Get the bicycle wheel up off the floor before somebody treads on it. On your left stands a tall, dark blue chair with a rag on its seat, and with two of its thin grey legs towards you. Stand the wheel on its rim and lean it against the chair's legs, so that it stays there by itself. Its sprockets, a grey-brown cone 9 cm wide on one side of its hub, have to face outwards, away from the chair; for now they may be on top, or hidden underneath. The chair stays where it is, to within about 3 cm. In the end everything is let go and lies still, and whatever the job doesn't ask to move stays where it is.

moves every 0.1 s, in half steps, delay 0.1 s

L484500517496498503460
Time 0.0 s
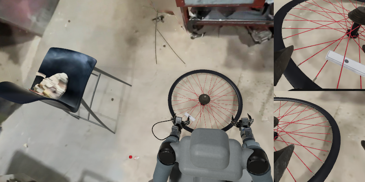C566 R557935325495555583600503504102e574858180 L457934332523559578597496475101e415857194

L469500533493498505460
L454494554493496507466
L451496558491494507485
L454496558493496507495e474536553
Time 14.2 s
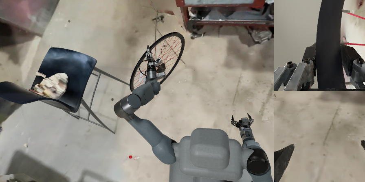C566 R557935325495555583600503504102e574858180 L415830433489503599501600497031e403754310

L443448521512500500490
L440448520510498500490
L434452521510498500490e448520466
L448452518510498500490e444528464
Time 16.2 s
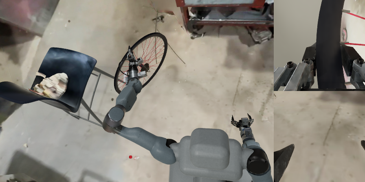C566 R557935325495555583600503504102e574858180 L383830437486504599501600497031e379769295

L506448511512502500490
L504450510511500502490
L504450512511500502490
L506448511510500500490
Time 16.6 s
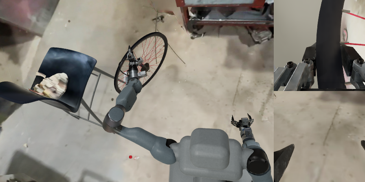C566 R557935325495555583600503504102e574858180 L383829437486503599501600497031e379769295

L508448511510502500490
L508448511512502500490
L508450511512502502490
L506450511511502502490
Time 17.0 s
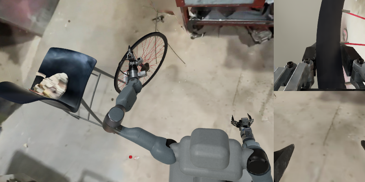C566 R557935325495555583600503504102e574858180 L384829437486503599502600497031e379769295

L506452511510502500490
L504452512510500500490
L502450510510500500490
L504450512511500502490
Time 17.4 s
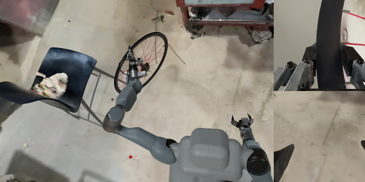C566 R557935325495555583600503504102e574858180 L384829437486503599502600497031e379769295

L506450511511502502490
L506450511510502500490
L506452509512502500490
L502450510512500500490
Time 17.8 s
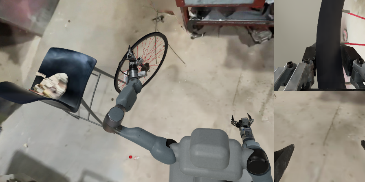C566 R557935325495555583600503504102e574858180 L384829437486503599502600497031e379769295

L502450510511500502490
L504452512511500502490
L506452511510502500490
L506452511510502500490
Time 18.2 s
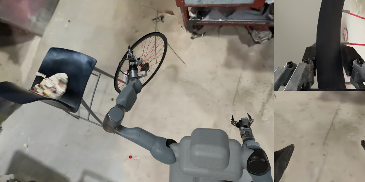C566 R557935325495555583600503504102e574858180 L383829437486503599501600497031e379769295

L506450511510502500490
L502450510511500502490
L502450510511500502490
L504450510511500502490
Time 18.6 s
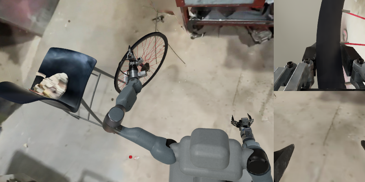C566 R557935325495555583600503504102e574858180 L384829437486503599502600497031e379769295

L506450511510502500490
L506450511512502500490
L506450511512502502490
L502450510511500502490
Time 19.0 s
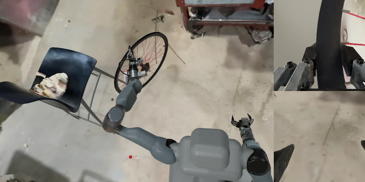C566 R557935325495555583600503504102e574858180 L384829437487503599502600497031e379769295

L502452510510500500490
L504450512510500500490
L504450512510500500490
L506450511511502502490
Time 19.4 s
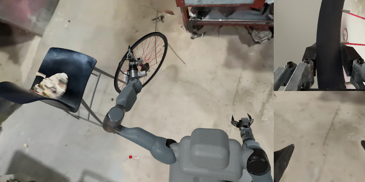C566 R557935325495555583600503504102e574858180 L383829437486503599502600497031e379769295

L508450511511502502490
L506450511510502500490
L504450510510500500490
L504450510512500500490
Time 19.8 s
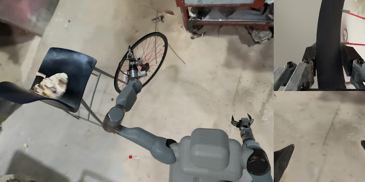C566 R557935325495555583600503504102e574858180 L384829437486503599502600497031e379769295

L504450510512500502490
L506452511510502500490
L506452511510502500490
L506452511510502500490
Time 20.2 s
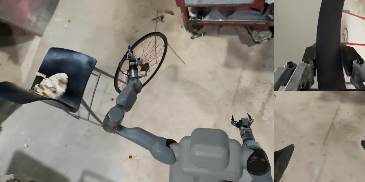C566 R557935325495555583600503504102e574858180 L384829437486503599502600497031e379769295

L504450510511500502490
L504450510511500502490
L504450512511500502490
L506450511512502500490
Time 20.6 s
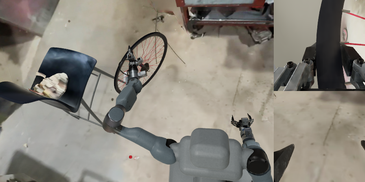C566 R557935325495555583600503504102e574858180 L383829437486503599501600497031e379769295

L506450511512502500490
L506450511510502500490
L504450512511500502490
L504450512511500502490
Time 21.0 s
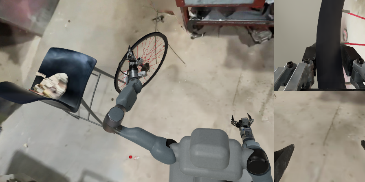C566 R557935325495555583600503504102e574858180 L384829437486503599502600497031e379769295

L504450512512502502490
L506450511512502500490
L504450510510502500490
L502450510510500500490
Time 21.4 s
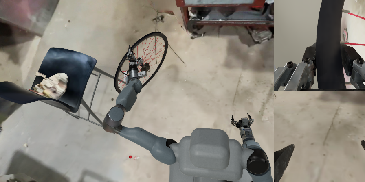C566 R557935325495555583600503504102e574858180 L384829437486503599502600497031e379769295

L504450510511500502490
L504450510511500502490
L506450511512502500490
L508450511512502500490
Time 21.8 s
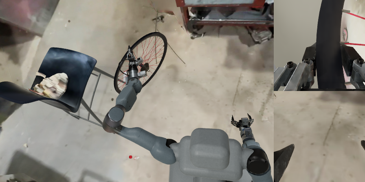C566 R557935325495555583600503504102e574858180 L383829437486503599501600497031e379769295

L506450511510502500490
L504452510511500502490
L504452510511500502490
L504450512511500502490
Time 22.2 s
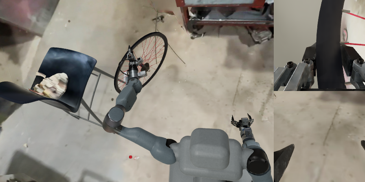C566 R557935325495555583600503504102e574858180 L383829437486503599501600497031e379769295

L508452511510502500490
L508452511510502500490
L506452511510502500490
L504452510510502500490
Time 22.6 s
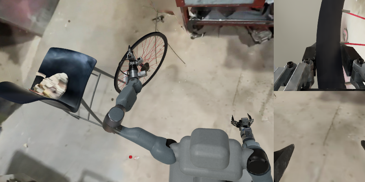C566 R557935325495555583600503504102e574858180 L384829437486503599501600497031e379769295

L504452510510500500490
L502452510511500502490
L504452510511500502490
L508452511512502500490e483518484
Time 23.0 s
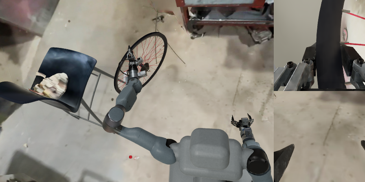C566 R557935325495555583600503504102e574858180 L383829437486503599501600497031e378770295

L506452511512502500490e467540473
L504452512510500500490e462550467
L502448512510500500490e465552469
L504444510512500498490e469556470
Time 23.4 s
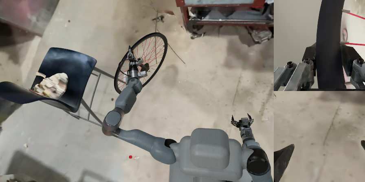C566 R557935325495555583600503504102e574858180 L384830437486504599500600496031e373778291

L506444511512502498490e471558472
L506444511512502500490e476560475
L502446510512500500490e478562477
L499444508512498500490e482566478
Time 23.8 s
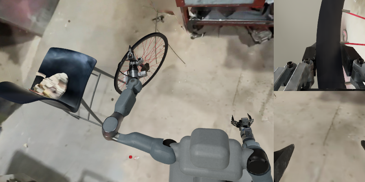C566 R557935325495555583600503504102e574858180 L384830438487504599501600496031e367790285

L499444508512500498490e485566480
L501444508512500498490e489566483
L501444506512500498490e494564487
L497446505512498500490e496560488
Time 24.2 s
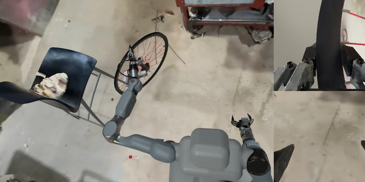C566 R557935325495555583600503504102e574858180 L385830438487504599501600496031e364803282

L494446503512498500490e498562488
L492448503512498500490e500566488
L488446502512498500490e502574486
L486446500512498500490e506586485
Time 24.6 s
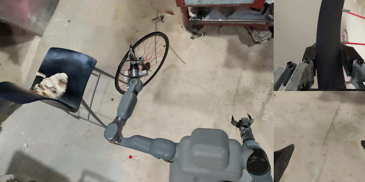C566 R557935325495555583600503504102e574858180 L386830439488503599501600497031e364813280

L482446499512498498490e512596484
L475446496512496498490e516602483
L468448493512494498490e522604482
L462446492512494500490e526600486
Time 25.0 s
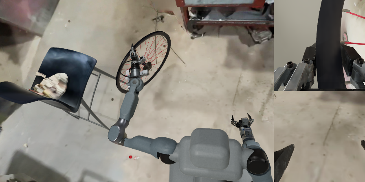C566 R557935325495555583600503504102e574858180 L389830440489503599501600497031e366826280

L464446491512494500490e529586491
L471442495512494498490
L485440496512498500490
L489440498512498502490
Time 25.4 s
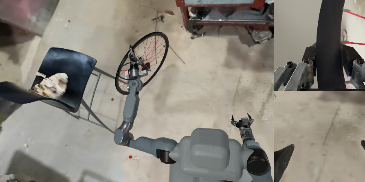C566 R557935325495555583600503504102e574858180 L385830439487503599502600497031e370841278

L489442498511498502490
L491442497511498502490
L491440497511500502490
L492438499512500502490
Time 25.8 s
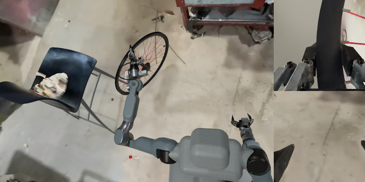C566 R557935325495555583600503504102e574858180 L385831439487504599502600496031e370841278

L492438499512498502490
L489440498512498502490
L491440497512498502490
L491440497512498502490
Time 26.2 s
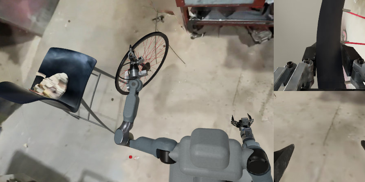C566 R557935325495555583600503504102e574858180 L385831439487504599502600497031e370841278

L491440497512498502490
L494440499512500502490
L494440499511500502490
L494450499509500503490
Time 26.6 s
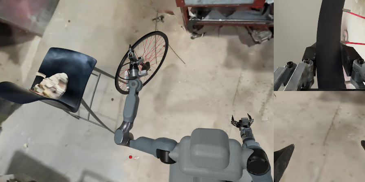C566 R557935325495555583600503504102e574858180 L385829439487502599502600498031e370841278

L493460497507498503490
L496462499508498501490
L496462499508500501490
L498462498506500501490
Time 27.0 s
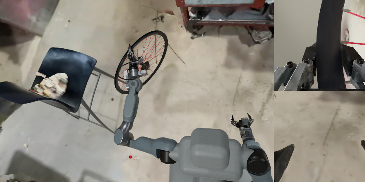C566 R557935325495555583600503504102e574858180 L385828439487501599502600499031e370841278

L494462499507500503490
L492462499507498503490
L492462499509498503490
L494464499508498501490
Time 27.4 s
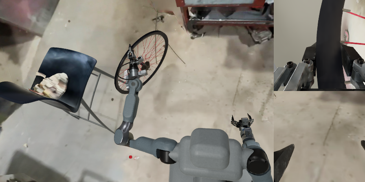C566 R557935325495555583600503504102e574858180 L385827439487501599502600499031e370841278

L496466499506500501490
L496466499
L494466499506500501490
L494466499506500501490
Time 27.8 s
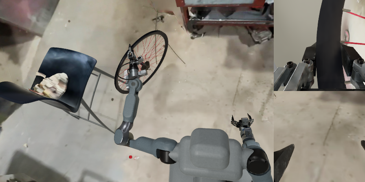C566 R557935325495555583600503504102e574858180 L385827439487501599502600499031e370841278

L494464499506498501490
L491464497507498503490
L494464499507500503490
L496464499506500501490
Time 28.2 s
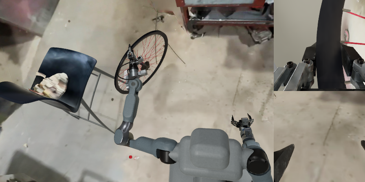C566 R557935325495555583600503504102e574858180 L385827439487502599502600499031e370841278

L494466499508498501490
L494466499508498501490
L496464499506500501490
L494466499506500501490
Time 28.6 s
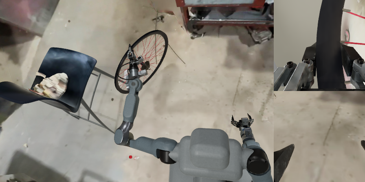C566 R557935325495555583600503504102e574858180 L385827439487501599502600499031e370841278

L493466497507500503490
L491464497507498503490
L491464497506498501490
L494462499506500501490
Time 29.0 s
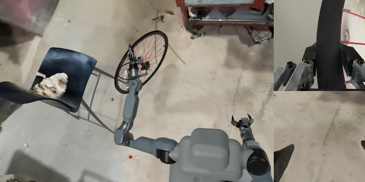C566 R557935325495555583600503504102e574858180 L385828439487501599502600499031e370841278

L496462499506500501490
L494462499509498503490
L492460499509498503490
L496462499508500501490
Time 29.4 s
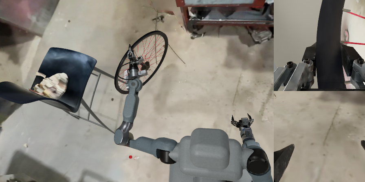C566 R557935325495555583600503504102e574858180 L385828439487501599502600499031e370841278

L496464499506500501490
L494464499506500501490
L492464499506498501490
L492464499506498501490
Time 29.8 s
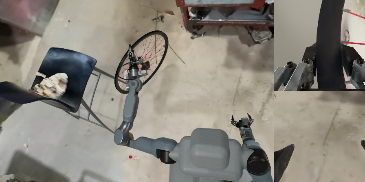C566 R557935325495555583600503504102e574858180 L385828439487501599502600499031e370841278

L494462499506498501490
L496462499507500503490
L496462499509500503490
L496464499509500503490
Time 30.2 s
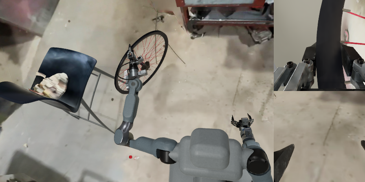C566 R557935325495555583600503504102e574858180 L385827439487502599502600499031e370841278

L494464499506498501490
L494468499
L496466499506500501490
L498464498509500503490
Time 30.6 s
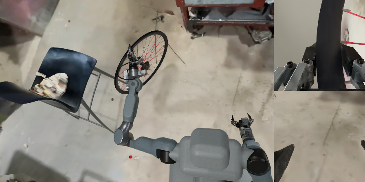C566 R557935325495555583600503504102e574858180 L385828439486502599502600499031e370841278

L496464499508500501490
L494464499506500501490
L494466499506500501490
L492466499506498501490
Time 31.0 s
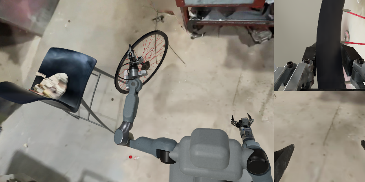C566 R557935325495555583600503504102e574858180 L385827439487501599502600499031e370841278

L491464497506498501490
L492464499507498503490
L494464499507498503490
L494464499506500501490
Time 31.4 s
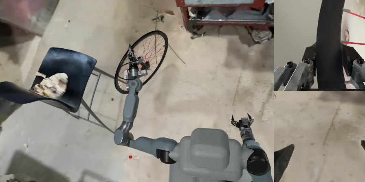C566 R557935325495555583600503504102e574858180 L385827439487501599502600499031e370841278

L496466499506500501490
L496466499506500501490
L494464499507498503490
L494464499507498503490
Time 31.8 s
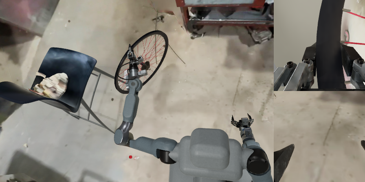C566 R557935325495555583600503504102e574858180 L385827439487501599502600499031e370841278

L494466499506498501490
L498466498506500501490
L498466498506500501490
L498466498506500501490
L498466498506500501490
L498466498506500501490
L496466499506500501490
L496466499506500501490
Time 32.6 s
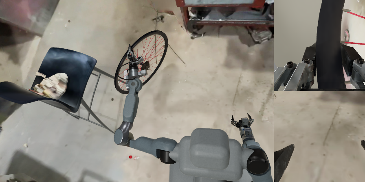C566 R557935325495555583600503504102e574858180 L385827439487501599502600499031e370841278

L496470499506500501490
L496472499506500501490
L496472499
L494474499
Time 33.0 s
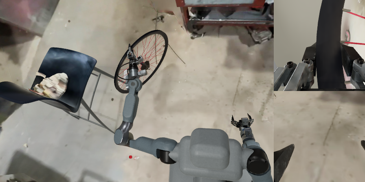C566 R557935325495555583600503504102e574858180 L385826439487501599502600500031e370840278

L496476499
L496476499
L487476484
L479476471507498503490
L468476452507496503490
L460476441507494503490
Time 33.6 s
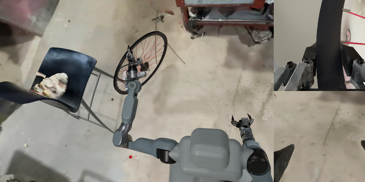C566 R557935325495555583600503504102e574858180 L382826435486500599502600501031e368838274

L470476448505496503490
L468478448505494503490
L463476443504494501490
L458476438505494503490
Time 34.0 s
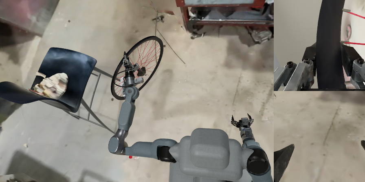C566 R557935325495555583600503504102e574858180 L375826424483499598502600501031e365832263

L474476462505496503490
L472478462504494501490
L470476450504494501490e519546454
L458478438504492501490
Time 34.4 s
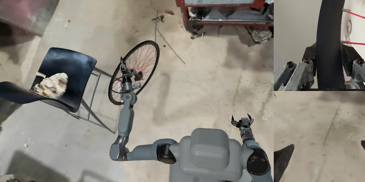C566 R557935325495555583600503504102e574858180 L369826415479499598501600501031e366836253

L472478462504494501490
L476476461504496501490
L471474448504494501490
L457480436504490501490
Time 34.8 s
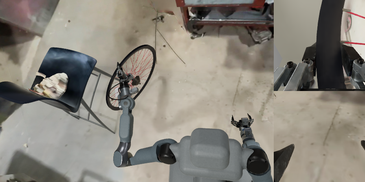C566 R557935325495555583600503504102e574858180 L363825405475499597501600501031e370843244

L476480461505494503490
L482478462505496503490
L477478447504496501490
L463482433502492502490
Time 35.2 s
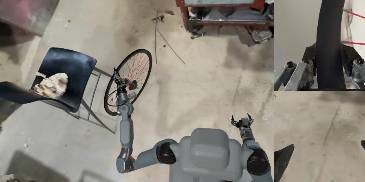C566 R557935325495555583600503504102e574858180 L357825396471498596501600502031e374847236

L477482459502494502490
L484482460505496503490
L483482446505496503490
L471490432502492502490
